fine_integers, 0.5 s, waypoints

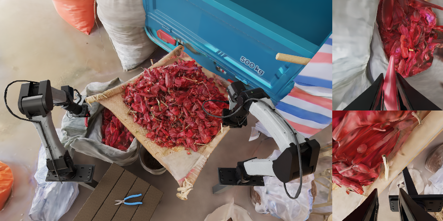R 200 -320 624, 2 9 -100, -10 -99 -9, 31. L 363 436 378, 17 -25 -95, -8 -97 24, 19. Camera -193 -25 1428, 50 -1 -87, 2 -100 3
19983,-32016,62447,-30501,1567,-255,3051,36252,43558,37818,28776,-820,2539,1912

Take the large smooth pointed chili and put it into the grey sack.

19594,-31962,62241,-30461,1561,18,2962,33603,38529,31971,26979,-736,2140,1760
